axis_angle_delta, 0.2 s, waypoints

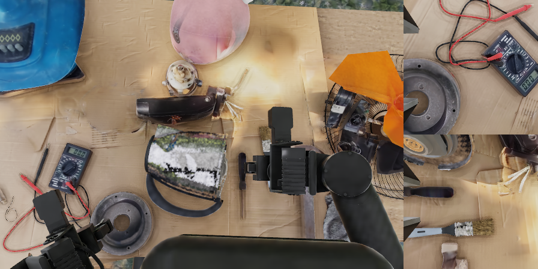R 297 -94 84, 14 16 -98, 6 -99 -16, 40. L 126 299 89, 23 11 -97, 47 -88 1, 79. Camera 160 37 971, 23 1 -97, 5 -100 0

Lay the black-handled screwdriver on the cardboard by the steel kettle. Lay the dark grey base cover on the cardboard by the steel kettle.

right position: -0.1 -2.2 3.3; rotation: -0.06 -1.00 0.02 5.4; gripper: 4.0
left position: 0.1 3.4 3.9; rotation: 0.94 0.01 -0.33 0.9; gripper: 8.0
